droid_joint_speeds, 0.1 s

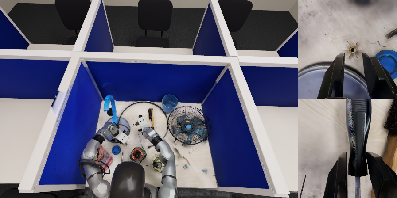R joints -87 -16 65 48 78 46 -15, 402 -11 48, 53 17 -83, 47 -87 12, 22. L joints -84 51 -90 39 -29 -23 -75, 285 119 59, -26 -40 -88, -85 52 2, 23. Camera 56 -48 1059, 49 2 -87, 7 -100 1

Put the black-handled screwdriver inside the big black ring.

[0.02, 0.10, 0.05, 0.19, -0.07, -0.09, 0.12, 1.00, 0.00, 0.00, 0.00, 0.00, 0.00, 0.00, 0.00, 0.71]
